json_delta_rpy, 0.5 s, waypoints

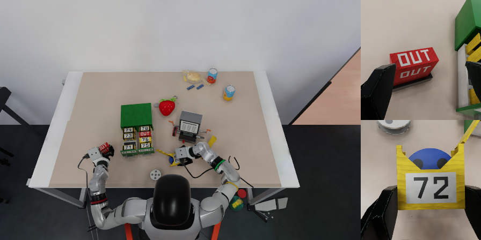R 283 -2 50, -9 69 -72, 95 28 16, 62. L 295 366 93, 87 24 -43, 37 -89 26, 72. Camera -108 -15 1107, 51 1 -86, 5 -100 2

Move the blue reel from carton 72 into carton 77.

{"right": {"position": {"x": 16.3, "y": 23.9, "z": 18.3}, "rotation": {"roll": 15.2, "pitch": -5.9, "yaw": -2.1}, "grip": 0.70}, "left": {"position": {"x": -19.3, "y": -60.6, "z": 14.8}, "rotation": {"roll": -6.2, "pitch": -10.1, "yaw": -10.5}, "grip": 0.73}}
